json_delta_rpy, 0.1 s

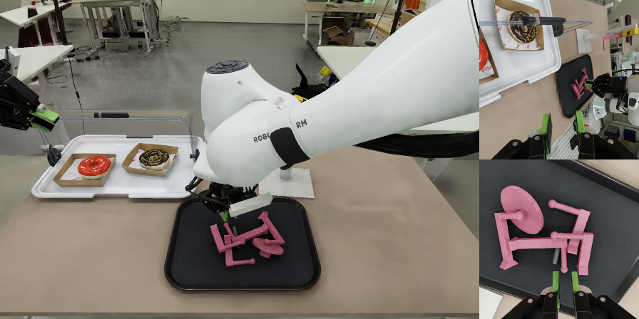R 375 26 81, 0 0 -100, -42 91 0, 17. L 492 431 255, 3 -81 -58, -13 -58 80, 34. Camera -56 14 581, 79 -2 -62, -1 -100 2

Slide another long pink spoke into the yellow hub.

{"right": {"position": {"x": 0.0, "y": 0.3, "z": -10.2}, "rotation": {"roll": -0.2, "pitch": 0.0, "yaw": 0.0}}}
